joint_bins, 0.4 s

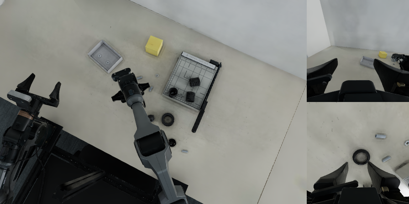R joints 48 128 -98 1 63 -1, 303 32 34, 0 1 -100, 73 -68 0, 52. L joints 6 -1 1 3 13 -5, 183 320 206, 98 12 -15, 13 -99 2, 99. Camera 130 -156 1101, 17 8 -98, 43 -90 0

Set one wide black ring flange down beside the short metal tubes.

125 133 123 130 122 126 137 128 128 128 128 128 128 255
